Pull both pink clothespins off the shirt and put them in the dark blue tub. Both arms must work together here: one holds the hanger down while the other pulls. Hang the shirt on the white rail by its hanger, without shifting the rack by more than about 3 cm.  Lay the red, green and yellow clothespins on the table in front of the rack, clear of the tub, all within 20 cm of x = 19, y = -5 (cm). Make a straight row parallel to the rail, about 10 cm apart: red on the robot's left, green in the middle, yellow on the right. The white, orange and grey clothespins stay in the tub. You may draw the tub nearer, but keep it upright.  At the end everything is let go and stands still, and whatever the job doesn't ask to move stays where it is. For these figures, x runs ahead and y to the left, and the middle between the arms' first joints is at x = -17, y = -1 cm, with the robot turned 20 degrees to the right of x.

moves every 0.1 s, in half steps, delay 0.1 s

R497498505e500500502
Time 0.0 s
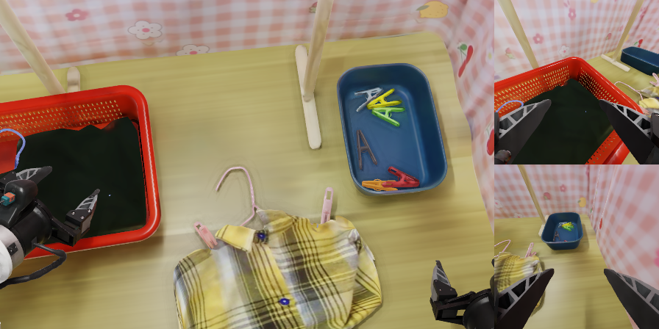C569 R581732299497561580600501503083e541719188 L434730331538558572589498454082e419718211

R485490519504496501500e505502507
R471480542511492502500e511506514
R454470561515490503500e517508523
R436462575517486505500e520510531
R418452582520484507500e525510538
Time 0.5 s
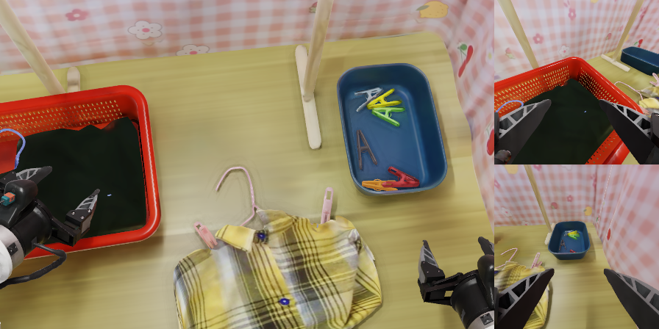C569 R574728308491554584600503508083e544720191 L434730331538558572589498454082e419718211

R402446587520482509500e528510544
R386442586520478511500e531510549
R375440582520476511500e536508554
R365442572516476511500e539504558
R354448557512474510500e540500562
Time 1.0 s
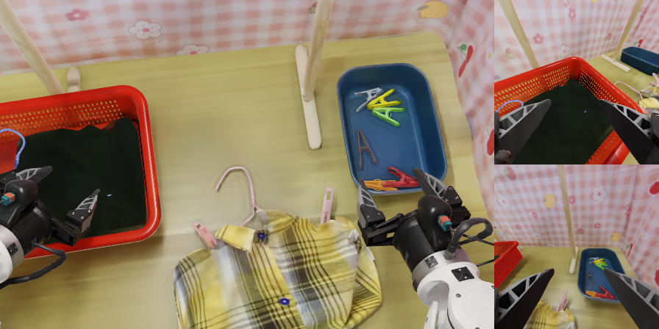C569 R548714329473537589596509526083e551722203 L434730331538558572589498454082e419718211

R349458544507474507500e540498562
R349472528503474506500e540492564
R352490511498474502500e542488561
R361508497494476499500e541484559
R371526483489478494500e541480559
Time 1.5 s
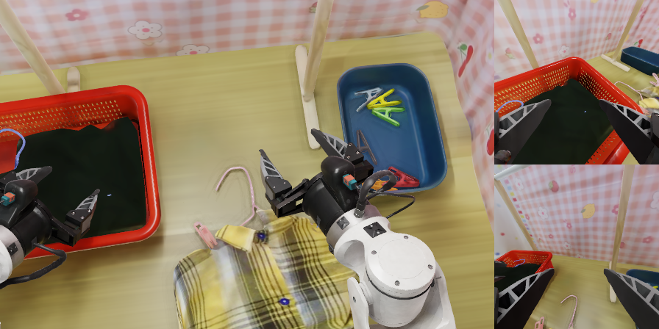C569 R511707337453532582588514545083e561721218 L434730331538558572589498454082e419718211

R387544470484480489500e539478556
R405562461481482485500e538474552
R427576455480484481500e537472546
R448586451480486477500e536470540
R468588449481490475500e533470537
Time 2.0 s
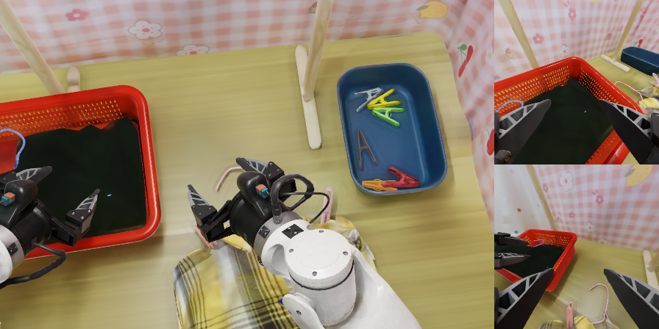C569 R487721328446550568582513556083e571715230 L434730331538558572589498454082e419718211

R489590449481494473500e530470531
R501586451483494475500e527472527
R512578455485496474500e524474522
R519568460485498476500e520478519
R520554468489498482500e515482514
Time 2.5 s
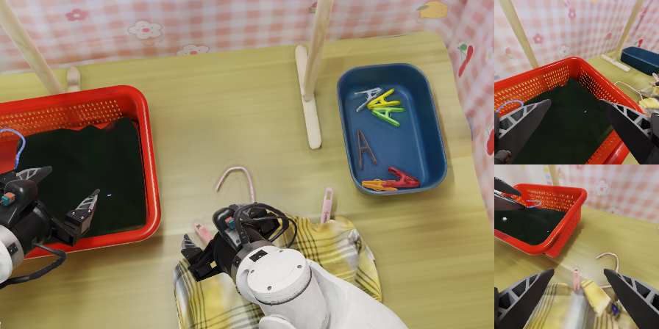C569 R486742316456570556581504558083e577708237 L434730331538558572589498454082e419718211

R520540478493498485500e514486508
R514524487496500491500e509492504
R505508495e505496503
hold
hold
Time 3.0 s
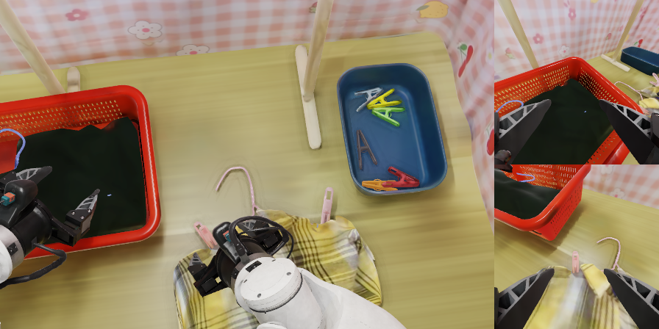C569 R489749312462577552581500559083e580706239 L434730331538558572589498454082e419718211

hold
hold
R502500500500500500460 L514494510499508504460
R502500500500500500460 L530488521495516507460
R500500500500500500460e513480518 L561476542492534514460
R498500500500500500479e517474523 L581468554491546520474
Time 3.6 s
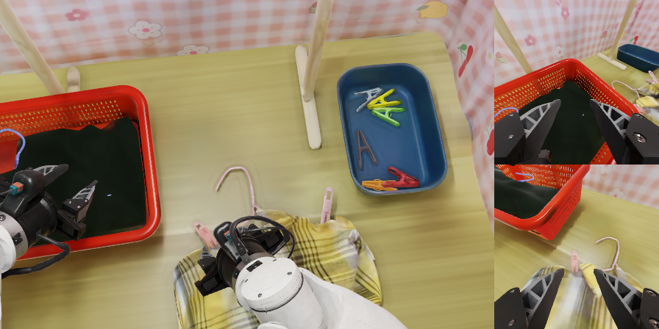C569 R489749311462577552581500558045e580705240 L439728334543561567584500446044e413718219

R503500504502498500491 L588470559490552522486
L590482557488552523500
R504502499 L593500550488552523500e493468662
Re512476522 L597514543488554523500
Re513472526 L591546528486552525500
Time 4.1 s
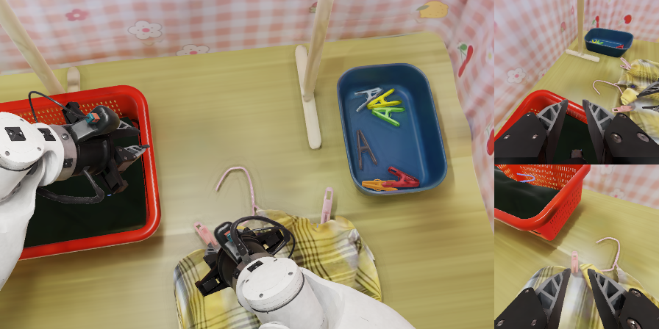C569 R489749312462576552581500559030e582703242 L463724347554576536549507413025e403713259

L589562522488552525500
R494506503 L588578512486554525500e537448601
R489512508 L587584508486554525500e551448598
R483516509498502500500e489492528 L567594508491536520500
R484516511e490490532 L561596501494522511500
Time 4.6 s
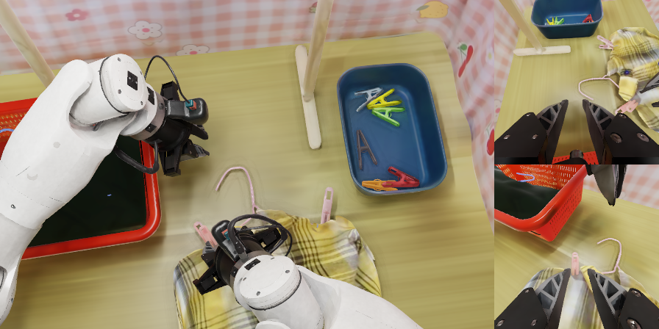C569 R488750313462576552581500559030e582701245 L486742351546589504502503400025e410701285

R486514513 L540578497495512507500
R488516512 L524554500497506505500e519492515
R493510507 L509526502e500486512
R498504502 L496508503
L496500503
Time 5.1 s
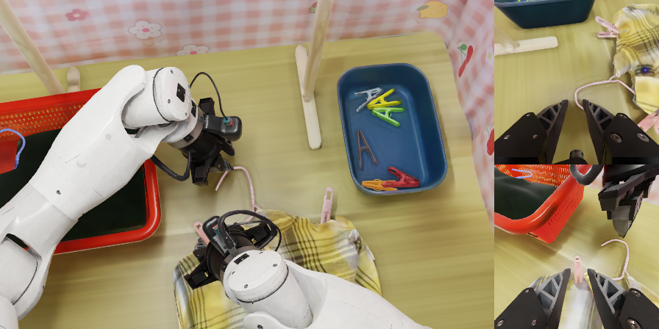C569 R485753315462577552581500558030e579701249 L494756350542591497493500400025e419701289

hold
hold
hold
hold
hold
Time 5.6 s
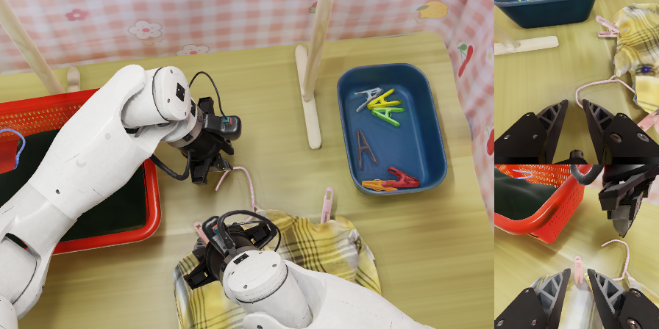C569 R484753315462576552581500558030e579700250 L494756350542591497493500400025e419700289

hold
hold
hold
R495510507 L510510500
R490520514 L518520499
R485528517 L526530495
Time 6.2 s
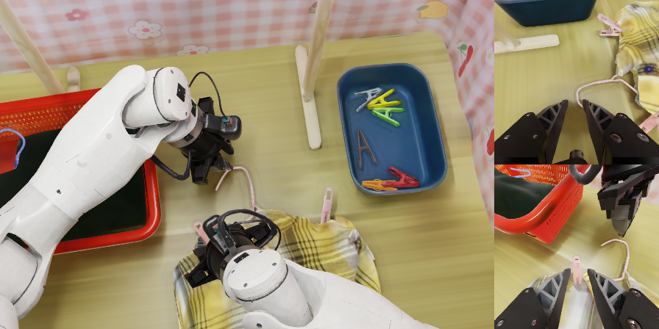C569 R484755316462577552581500558030e579700250 L494757351542591498494500400024e419701289

R483532519500502500500 L524536496
R483530519 L521536494e513502502
R483526515 L517532495e509500504
R489516508 L508516501
R496506501 L506504499
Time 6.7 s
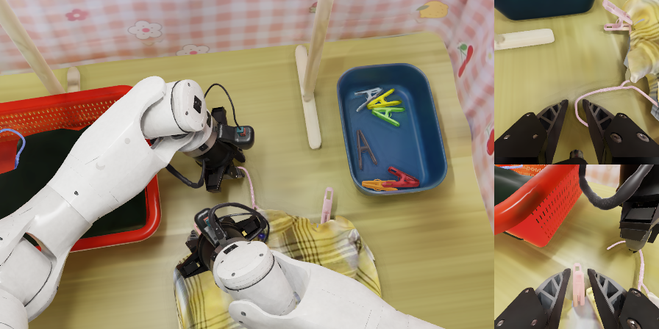C569 R481761320463577553582500557030e574702253 L499765350541591498494500400024e423702290

L504498499
L504498499
L504498499
L504498499
L504498499
L504498499
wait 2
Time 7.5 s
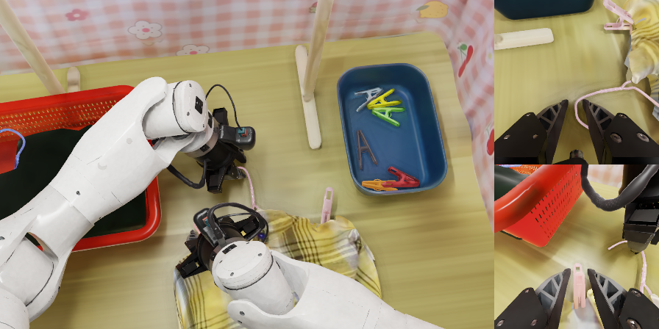C569 R481762320463577553582500557030e574703253 L499766350541591497494500400024e423702290

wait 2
R500500500500500500469 L500500500500500500476
R500500500500500500469 L500500500500500500476
R500500500500500500483 L500500500500500500488
R498500498500500500486 L500500502500500500495
R498500498500500500486 L500500502500500500495
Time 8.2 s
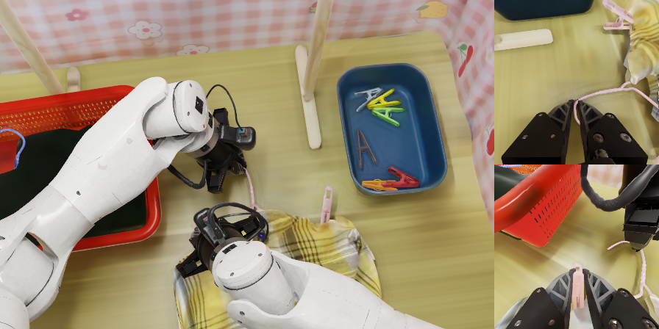C569 R481762321463576553582500557014e574703253 L500765350542591497493500400005e424702290

R498500498500500500486 L498500502500500500495
R490500510
R481500520
R480492526
R483484530
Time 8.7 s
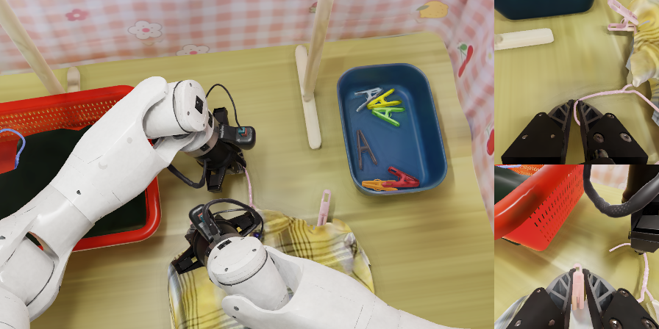C569 R478762322463577552582500557014e572703255 L499766350541591497493500400006e424702290

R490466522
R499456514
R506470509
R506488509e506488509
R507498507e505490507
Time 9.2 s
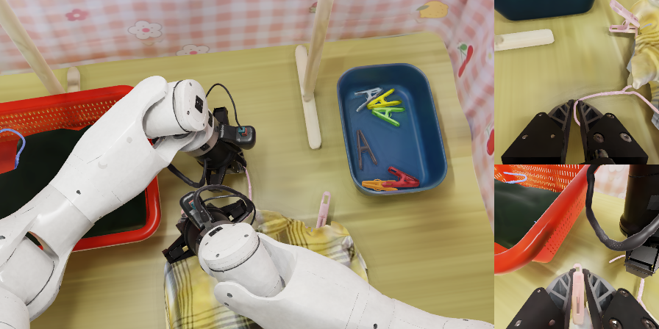C569 R476756325462577552582501558014e570702258 L499765350542591497493500400006e424702290

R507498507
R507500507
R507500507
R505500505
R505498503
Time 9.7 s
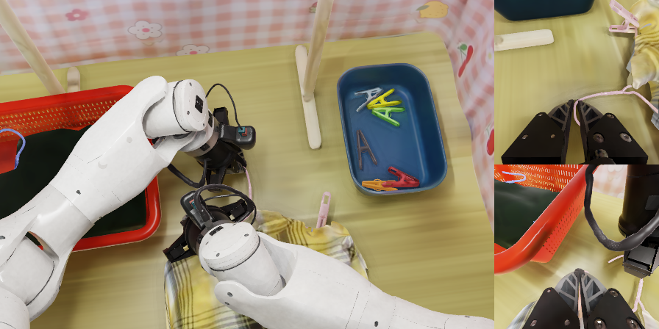C569 R476755325463577552582501557000e570701258 L500765350542591497493500400005e424702290

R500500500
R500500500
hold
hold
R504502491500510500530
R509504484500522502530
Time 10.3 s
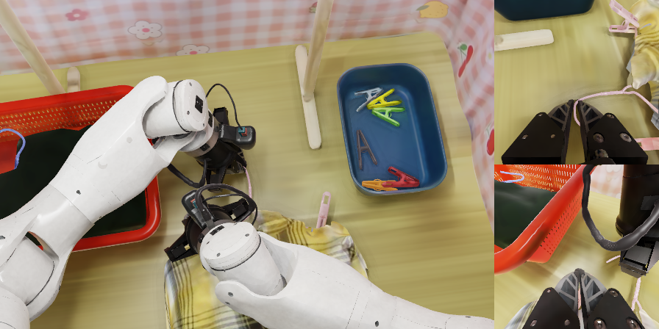C569 R477755326465576554583499556004e570702257 L499765350542591497493500400005e424702290

R514508467501538504522
R521510458503550504500
R512510455501540504500
R506508466501528504500
R503504485500514502500
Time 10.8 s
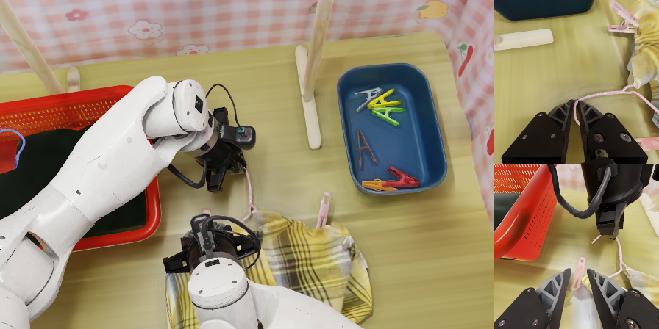C569 R483757319484574565597500525029e566710249 L499765350542591497493500400005e424702290

R499502492
hold
hold
hold
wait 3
R496516511
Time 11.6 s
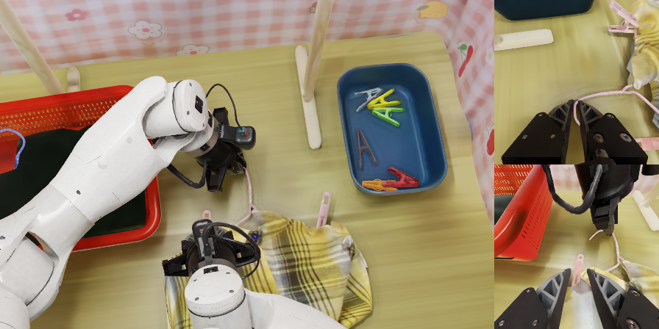C569 R483757318486574566598500521029e564712248 L499765350542591497493500400005e424702290

R493532526498500500500
R492538536
R498546533495502497500 L504498497
R507534517495502495500
R507520503
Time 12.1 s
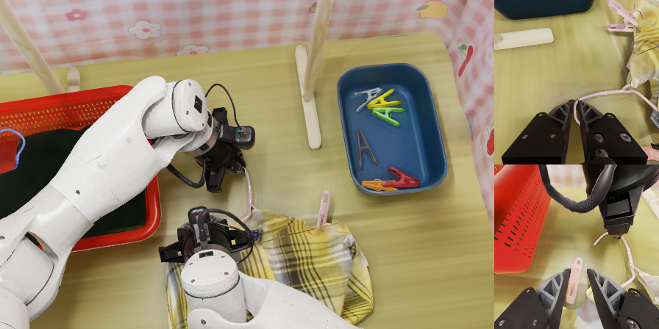C569 R480763325485574565598501521029e561712251 L499766350542591497493500400005e424702290

R508514497
R507512495
R507512495
R507512495
R505512495
R505512495
R505512495
R505512495
R505512495
R505512495
R505512495
R500510498498494498500
R492510501496486499500
R489508504495482497500
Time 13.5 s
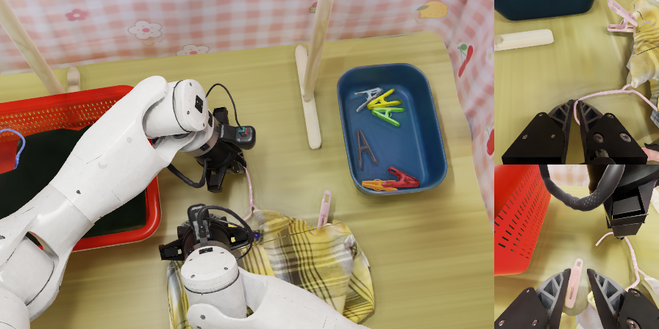C569 R480763325483575564597501524029e561712252 L499765350542591497493500400005e424702290

R487506506497482496500
R492504503498490498500
hold
hold
hold
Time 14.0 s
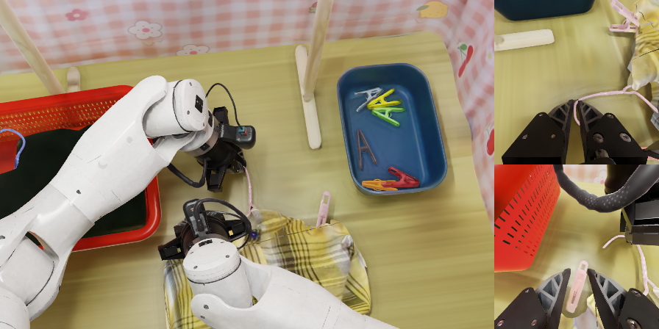C569 R478764326479577561595500533030e562710254 L499765350542591497493500400005e424701290

hold
R498500500500500500469
R498500500500500500470
R498500498500500500474
R496500499500500502476
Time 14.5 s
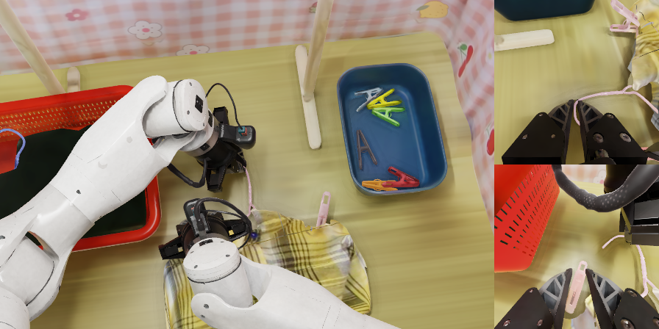C569 R478764326479577561595500532024e562709254 L499765350542591497493500400005e424701290

R496500499500500502476
R498500498500498500476
R501482504507498503490
R504464509513496506490
R513438502511496504490
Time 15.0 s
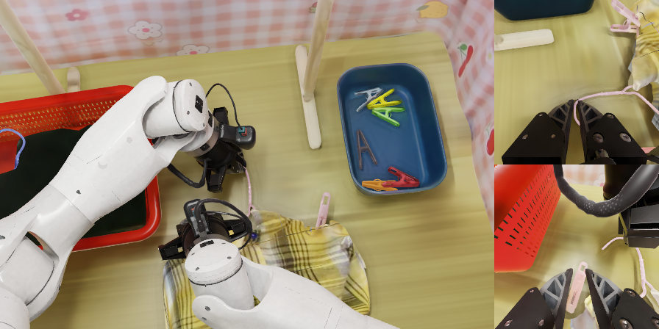C569 R478762327478575563594500533020e563709253 L499765350542591497493500400005e424702290

R520424488506498501483
R551418470504502499484
R574424450500504500484
R608448478496506499490
R629468515493506497490
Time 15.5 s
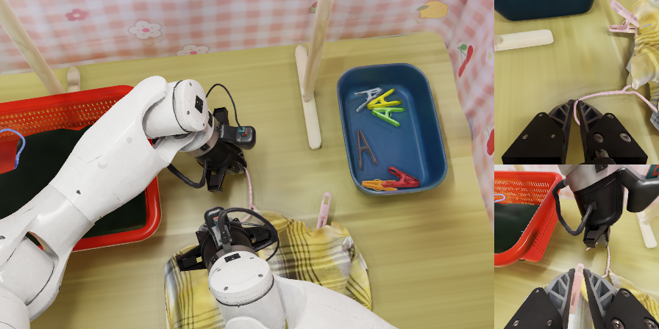C569 R489746319476574563594501535016e575704249 L500765350542591497493500400005e424702290

R647476548495508495490
R641478557495508495490
R636482575495508495490
R630486588495508495490
R626490601497510494490
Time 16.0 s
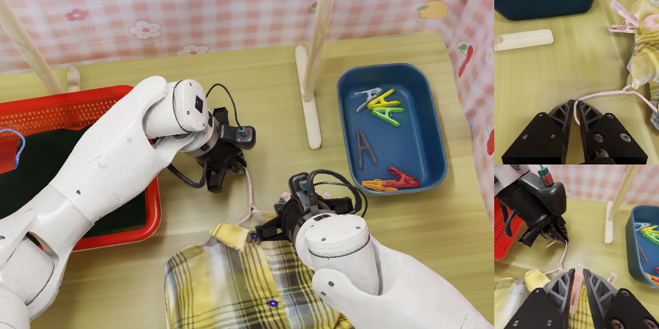C569 R519743329479579557595502532016e591691243 L499765350542591497493500400005e424702290

R621492604495510495490
R621492604495508495490e506452542
R619488606495508495490e499448549
R620494602495508493490
R611498597495508493490
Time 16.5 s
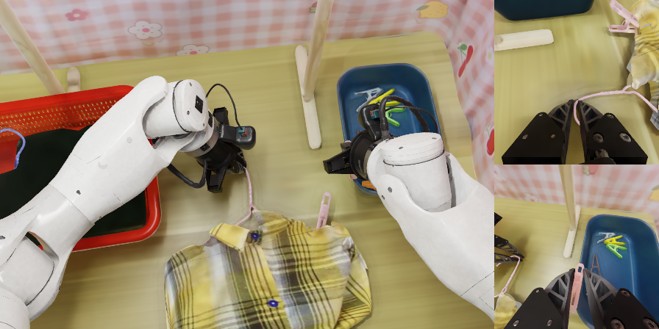C569 R546742353482583553596502528016e593681251 L499765350542591497493500400005e424702290

R586526568497508494490
R557548544499506496490e482486534
R530574517e484498521
R520574509
R512568500
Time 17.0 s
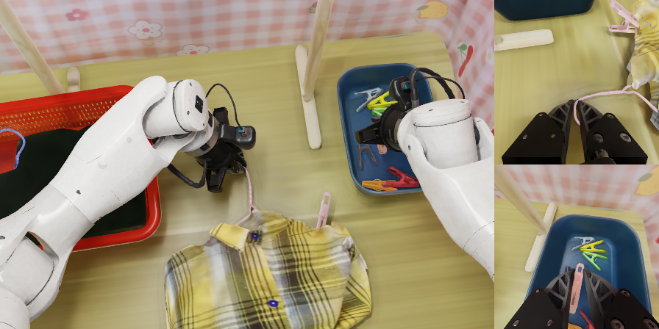C569 R559753366486585551597501526016e588678260 L499765350542591497493500400005e424702290

R510558498
R510530500
R510512498
R509508496
R509508496
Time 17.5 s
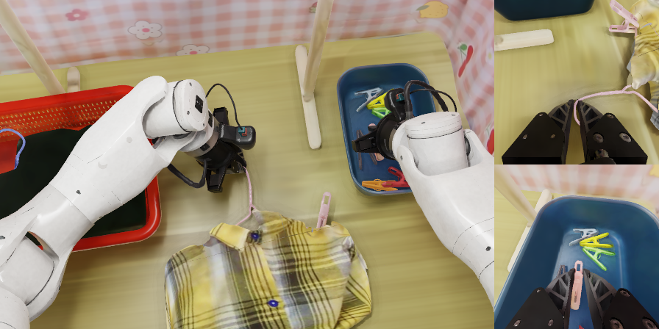C569 R559761366486584552597501525015e585681261 L499765350542591497493500400005e424702290

R509508496
R509508494
R509508494
R509508494
R509508494
R509508494
R509508494
R509508494
R509508494
R504504497498502498514
R498500500498502498512
R497482496500502498510
R502456498
R506420487
R502392477
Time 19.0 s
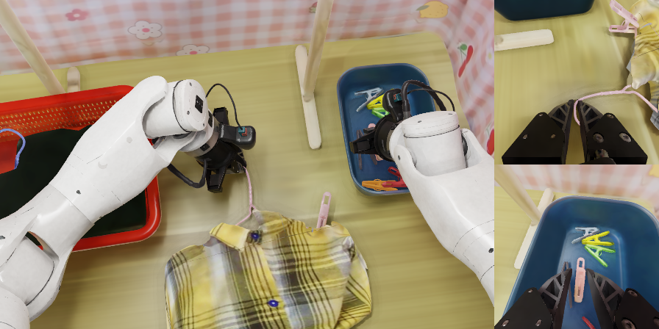C569 R559758363487586550597500524026e587680260 L499765350542591497493500400005e424702290

R474408450500514502500
R449440422496528501500e529494460
R425476400492530501500e519502468
R427486400494530499500
R424494396494530499500
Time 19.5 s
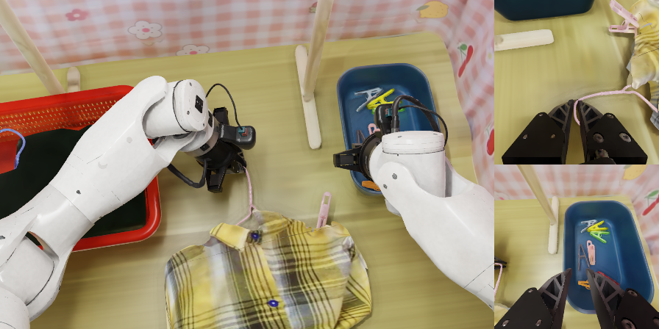C569 R549744346497588548600501504026e593678252 L499765350542591497493500400005e424702290

R426494398494532501500
R429512413494530501500
R436532428492530501500
R465544466494518501500
R492542501498506500500e490500514
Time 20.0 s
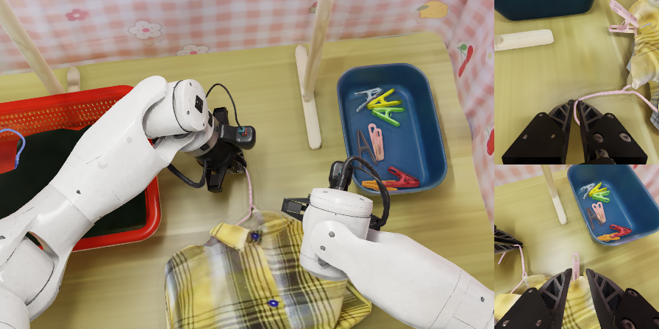C569 R532748324509591541597500477026e590685252 L499765350542591497493500400005e424702290

R510522512e500488510
R508502509
R503494506
R505494505
R505494505
R505494505
R505496503
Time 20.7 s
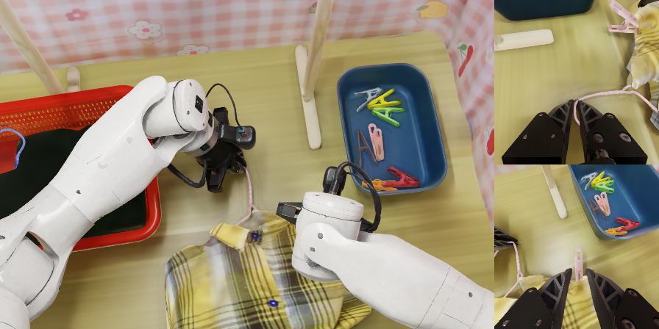C569 R532753324510591540597500475026e588685254 L499765350542591497493500400005e424702290

R503498504
R502498502
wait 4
R500510510500496500500
R501522518500492500500
R504534520
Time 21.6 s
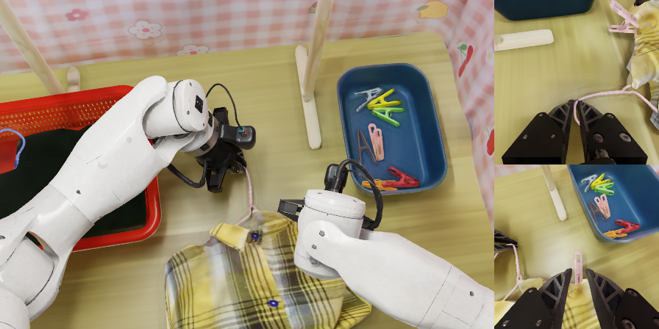C569 R533753326510591541597500476026e588685254 L499765350542591497493500400005e424702290

R503540518
R503540514
R502536510e492500510
R501522504e498496509
R500508502
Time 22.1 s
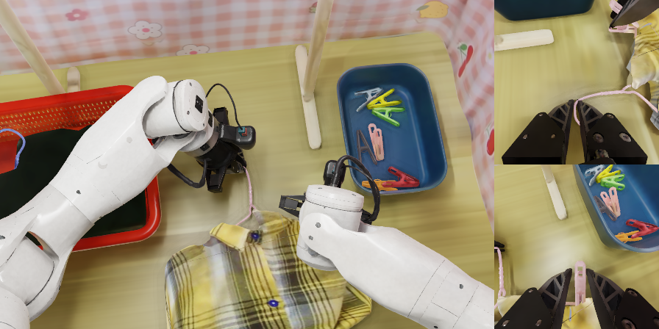C569 R533761330509591541598500478026e586686256 L499765350542591497493500400005e424702290

hold
hold
hold
R498502498500500500474
R500500498500500500474
R496500499500498502486
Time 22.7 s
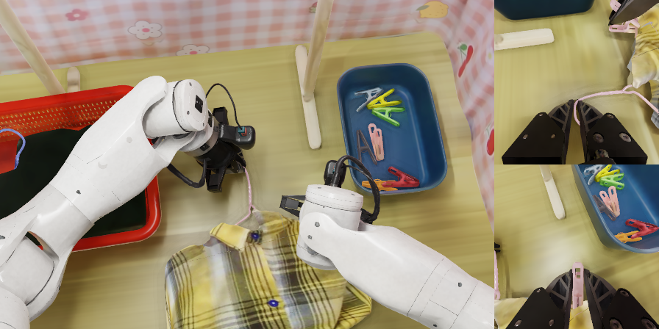C569 R534762331510591541597500478014e586686256 L499765350541591497493500400005e424702290

R496500499500498502486
R496500499500500500486
R500500512 L502500500500504500496
R503500526 L502500500500508500496
R507498537 L503498495500512500496
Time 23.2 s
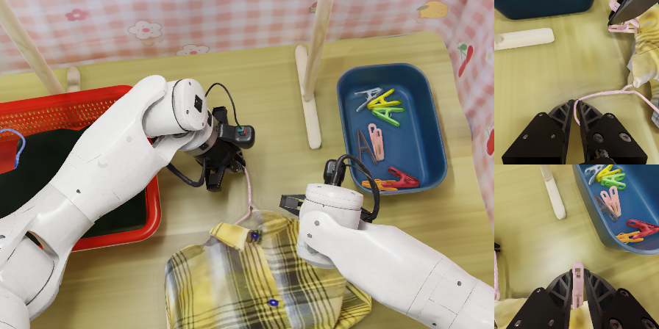C569 R534762332509591541598500478014e586686257 L499765351541591497492500400005e424701290

R510496541 L505500493498512498496
R509490537 L503500495500506500496
R516484532 L492504503
R512470520 L494504503e493490507
R510460508 L492506503e493488507
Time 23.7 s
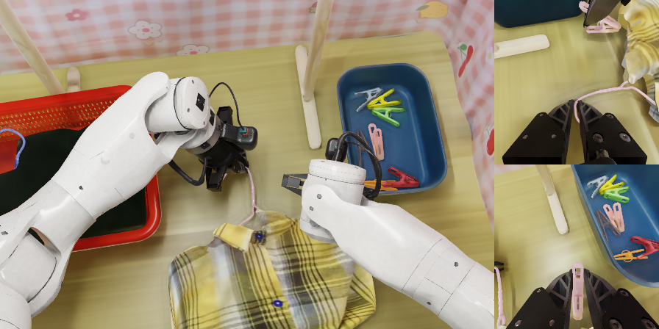C569 R534760340509591541598500478014e584685260 L501765350542590494486500401005e424700291

R509472502 L489502506
R509490502 L494502503
R508500501 L496502501
R510500500
R510500500
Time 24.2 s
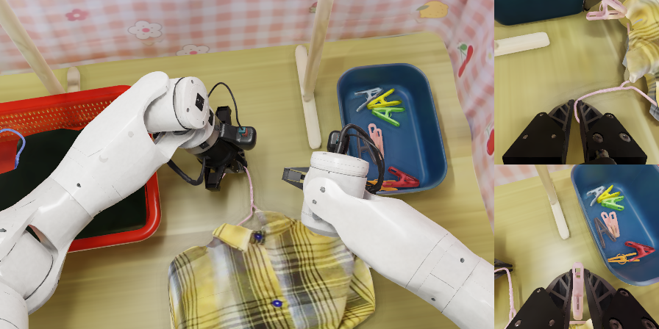C569 R534755340508591541598501478014e584683261 L500765350541591495487500401005e424699292

R508500501
R506500501
R504500501
hold
hold
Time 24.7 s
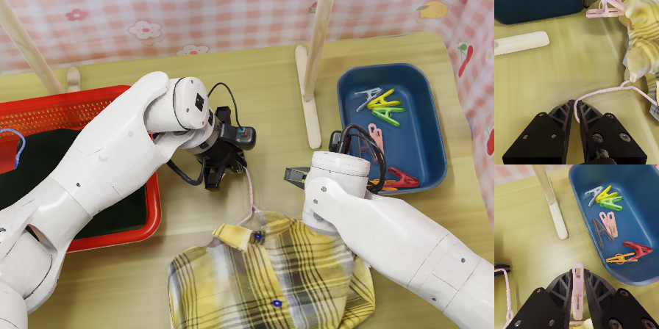C569 R535755340509591541598500478014e585683261 L500765350541591495487500401005e423699292

hold
R500478500500496500490
R500456500500494500490
R515426524504484497490
R528414542503474495490
R557438577505466493490
R578474602505460493490
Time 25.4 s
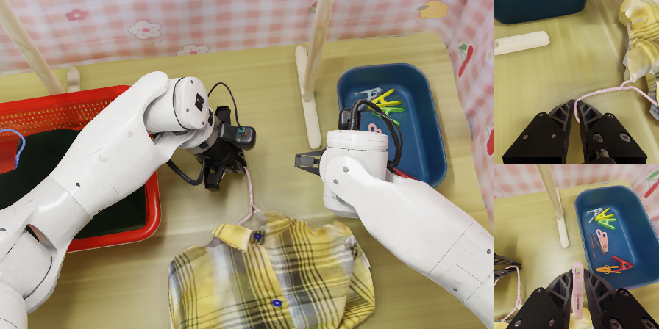C569 R539742346505590543600498494014e587677261 L499765350541591495487500401005e423699292

R579514587502468491490
R561536568502474491490
R528562540501480496490e480486526
R516574521499490496490e480492524
R508570509499492496490
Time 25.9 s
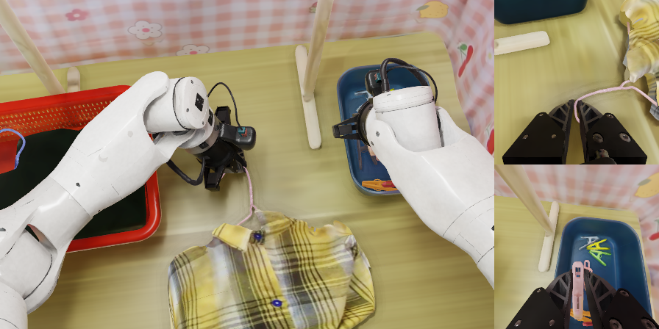C569 R552748364497589546598493519014e585672265 L499765350541591495487500401005e423699292

R501560504500494498490
R500536500
R496516499
R498504500
R496502499
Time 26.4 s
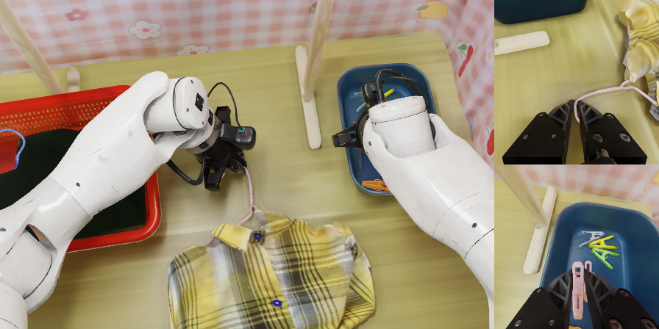C569 R553757365497589546597492522014e582674267 L499765350541591495487500401005e423699292

R496502499
R496502499
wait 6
R500500500500500500514 L500500500500500500516
R500498500500500500510 L500498500500500500516
R501480496500500500508 L492482499500500498513
R501462494 L484466501500498498500
